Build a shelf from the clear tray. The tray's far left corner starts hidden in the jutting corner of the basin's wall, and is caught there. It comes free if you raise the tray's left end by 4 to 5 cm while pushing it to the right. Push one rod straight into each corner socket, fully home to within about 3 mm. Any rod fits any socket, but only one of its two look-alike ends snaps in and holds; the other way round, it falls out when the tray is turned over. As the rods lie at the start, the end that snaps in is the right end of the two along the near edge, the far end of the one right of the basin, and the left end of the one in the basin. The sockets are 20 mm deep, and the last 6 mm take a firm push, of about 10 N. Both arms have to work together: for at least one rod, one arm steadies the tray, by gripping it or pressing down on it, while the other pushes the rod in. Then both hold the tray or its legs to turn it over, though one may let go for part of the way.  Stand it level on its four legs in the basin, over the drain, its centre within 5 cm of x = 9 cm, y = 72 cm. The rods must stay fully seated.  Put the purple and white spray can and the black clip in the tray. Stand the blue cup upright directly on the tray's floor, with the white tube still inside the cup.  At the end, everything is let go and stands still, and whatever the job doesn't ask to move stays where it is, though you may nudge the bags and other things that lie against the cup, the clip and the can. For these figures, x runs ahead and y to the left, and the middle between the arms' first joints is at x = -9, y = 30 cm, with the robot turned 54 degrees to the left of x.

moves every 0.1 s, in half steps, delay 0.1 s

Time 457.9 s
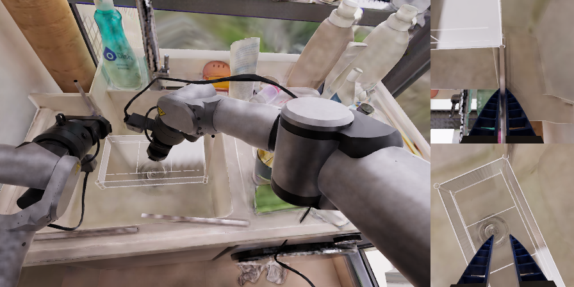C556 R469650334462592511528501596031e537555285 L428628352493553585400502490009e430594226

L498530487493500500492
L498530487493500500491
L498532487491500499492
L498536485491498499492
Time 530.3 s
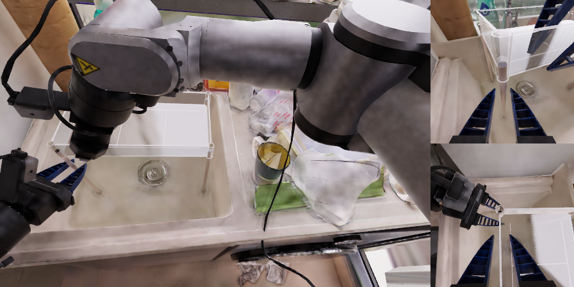C556 R445601306452588497494500600030e544529293 L431622307528539588596497471029e398563187

R580404512501498503500 L483470417497494505500
R593420513500496500500 L493470416496490507500
R604434515501496498500 L500468416494486506500
R604438517500496500500 L500468416493486507500
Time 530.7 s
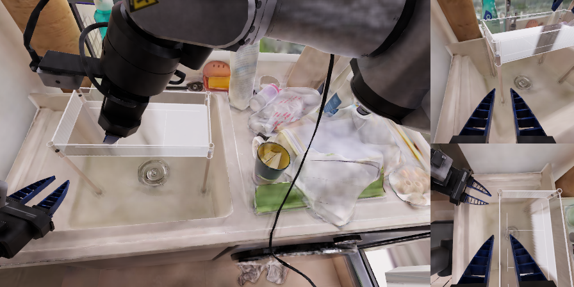C556 R465584309453588497492499600030e560522295 L430615291521542588597500477029e403555173

R609454525504490493500e581482491 L501480449497492505500
R612464536511488486500e566478489 L499498483
R609480544517482480500
R607492554523476474500
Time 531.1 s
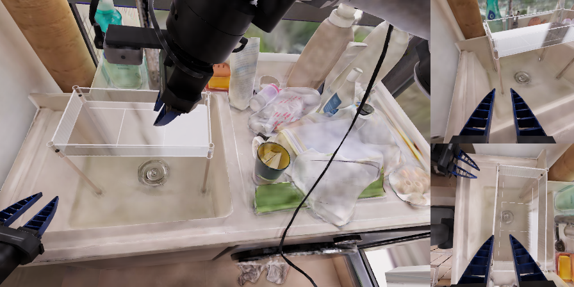C556 R488578316462593500481493598030e574516294 L430612285517544588598502480029e408550165

R607500559526474469500
R608500562526474469500e524458484
R606500561526476469500e528458482
R610500561527476467500
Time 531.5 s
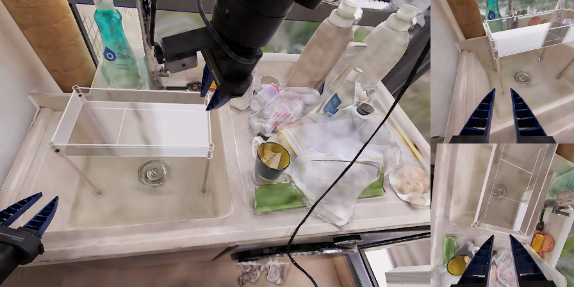C556 R511578330483598513459481589030e580511291 L430612285517544588598502480029e408550165

R602512563522476471500
R595524568517480476500
R580546575512488484500
R570558581509492489500e507514500
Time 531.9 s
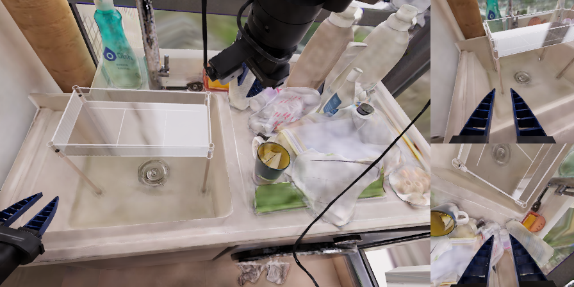C556 R531583345498596527442477578030e584510289 L430612285517544588598502480029e408550165

R570566581506494490500e500520504
R571562584507494488500
R565566582506492490500
R563568581505492491500
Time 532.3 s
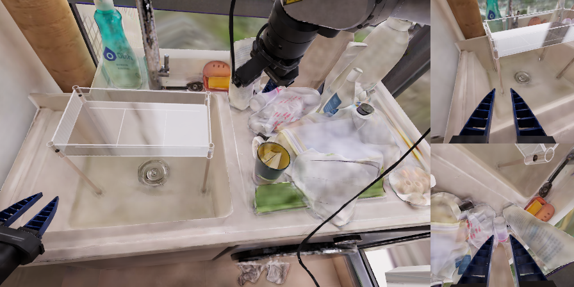C556 R545595363504594533435478572030e583516291 L430612285517544588598502480029e408550165

R566566580505494491500
R565566582508494491500
R537542546505498496500
R509518508
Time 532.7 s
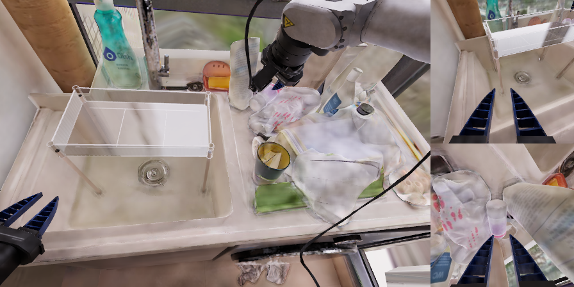C556 R558607377509592537431479569030e580523293 L430612285517544588598502480029e408550165

R491502499
R490500501
R490502501
R491502499
